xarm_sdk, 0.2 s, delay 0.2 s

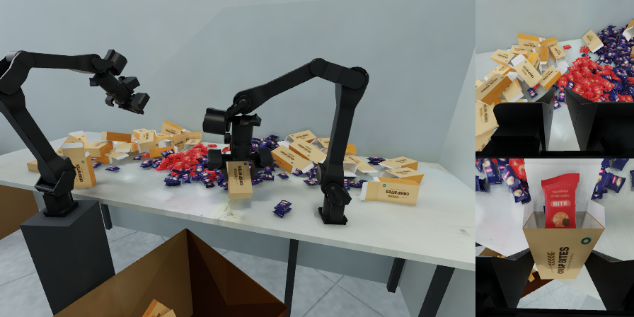R 73 -129 92, 26 7 -96, 18 -98 -2, 66. L 335 274 243, 63 -29 -72, -42 -91 -1, 16. Camera -599 -159 405, 94 4 -35, 5 -100 0
right.set_servo_cartesian([73.3, -129.4, 91.6, -178.6, -15.6, 10.1])
right.set_gripper_position(648)
left.set_servo_cartesian([334.7, 273.7, 243.3, -179.5, -44.3, -25.5])
left.set_gripper_position(159)

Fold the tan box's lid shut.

right.set_servo_cartesian([70.8, -107.5, 98.8, -178.6, -29.2, 36.7])
right.set_gripper_position(626)
left.set_servo_cartesian([279.6, 164.4, 215.2, -179.0, -40.9, -49.6])
left.set_gripper_position(165)
